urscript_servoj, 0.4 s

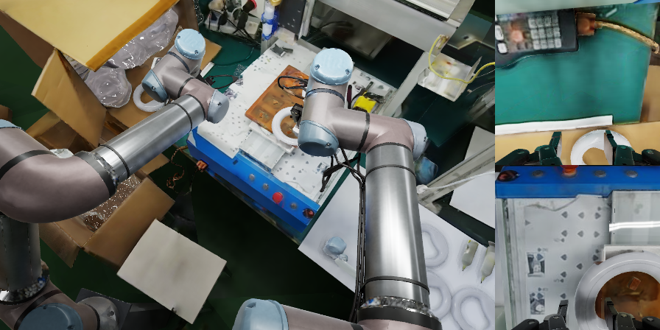R joints 93 -70 82 -109 -93 23, 652 -153 245, 13 -4 -99, 34 94 0, 42. L joints 72 -54 76 -114 -69 -81, 760 306 134, 16 34 -93, -90 43 1, 49. Camera 186 -100 994, 39 11 -91, 28 -96 0
servoj([1.6159, -1.2269, 1.4371, -1.9004, -1.6169, 0.4013]) # right
rq_move(133) # right
servoj([1.2590, -0.9457, 1.3268, -1.9948, -1.1963, -1.4205]) # left
rq_move(112) # left

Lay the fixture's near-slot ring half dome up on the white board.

servoj([1.6146, -1.2247, 1.4488, -1.9123, -1.6163, 0.4002]) # right
rq_move(136) # right
rq_move(113) # left
